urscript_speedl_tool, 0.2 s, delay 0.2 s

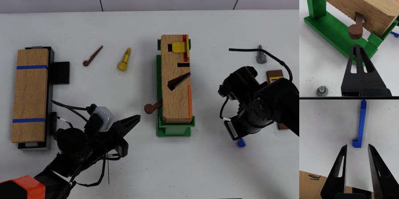R 234 852 190, -1 100 -1, 91 1 42, 28. L -31 787 201, 77 27 57, 63 -22 -74, 0. Camera 913, 0 95 30, 100 0 0

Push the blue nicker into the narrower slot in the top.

speedl(in_tool([0.000, 0.000, 0.000, 0.00, 0.00, 0.00]), a=5) # right
rq_move(178) # right
speedl(in_tool([0.000, 0.000, 0.000, 0.00, 0.00, 0.00]), a=5) # left
rq_move(255) # left
